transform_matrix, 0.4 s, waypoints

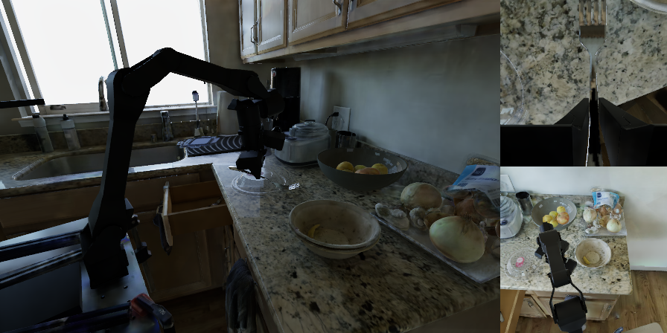R 391 20 139, 14 -2 -99, -69 -72 -9, 7. Camera 30 -482 397, 52 78 -36, 82 -57 -3
matrix: 0.711 -0.689 0.143 0.391 -0.694 -0.720 -0.017 0.020 0.115 -0.087 -0.990 0.139; gripper: 0.007

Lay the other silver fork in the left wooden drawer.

matrix: 0.899 -0.378 0.221 0.352 -0.403 -0.912 0.077 0.170 0.173 -0.159 -0.972 0.128; gripper: 0.000
